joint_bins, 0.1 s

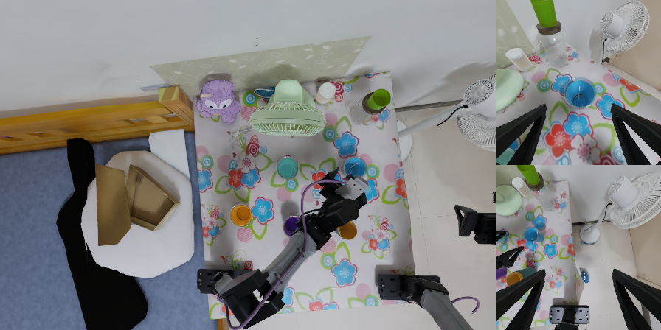R joints -12 73 91 -78 -5 -12, 276 -352 317, 50 -1 -87, 1 -100 2, 90. L joints -53 111 68 9 -12 -8, 351 -91 135, 66 -52 -54, -62 -78 0, 90. Camera 329 162 1057, 7 7 -99, 1 -100 -7

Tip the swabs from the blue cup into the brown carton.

128 128 128 128 128 128 255 128 128 128 127 128 128 255
